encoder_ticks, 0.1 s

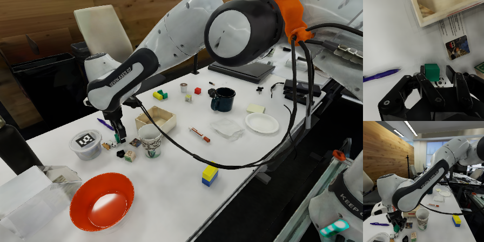R joints 11 66 15 -64 -17 127 -57, 700 269 23, -3 -1 -100, -100 8 3, 50. Camera 86 433 572, 61 -49 -63, -64 -77 -1
2176,2794,2219,1321,1855,3488,1405,50

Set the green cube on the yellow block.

2183,2814,2213,1343,1852,3502,1401,10
